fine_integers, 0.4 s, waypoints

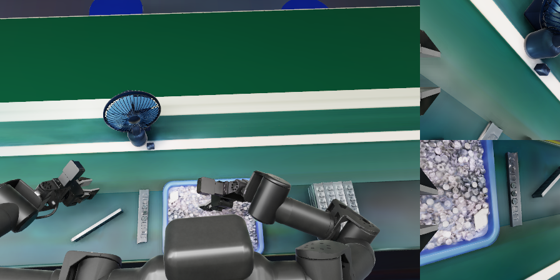R 273 0 84, 6 60 -80, 100 -10 0, 37. L 337 389 68, 34 -42 -84, -77 -64 0, 37. Camera 18 -2 1214, 39 -2 -92, -4 -100 1
27330,-31,8369,-19488,-17690,-6539,3692,33743,38935,6768,25349,-11926,7443,3700

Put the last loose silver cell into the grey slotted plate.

27337,-28,8376,-19500,-17695,-6548,3832,37325,45416,3495,25975,-11007,7577,3854
